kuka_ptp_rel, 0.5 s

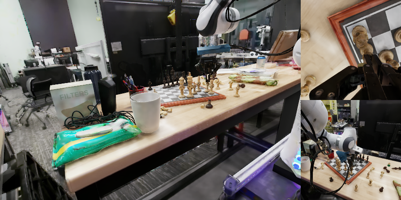R joints -10 -12 0 -145 -4 135 37, 438 -83 89, -1 -5 -100, 70 72 -4, 10. Camera -73 577 266, 82 -48 -32, -53 -85 -8

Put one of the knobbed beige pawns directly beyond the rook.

PTP_REL {A1 0.01, A2 0.02, A3 0.03, A4 -0.10, A5 -0.05, A6 0.16, A7 0.34}
GRIP(24.6)
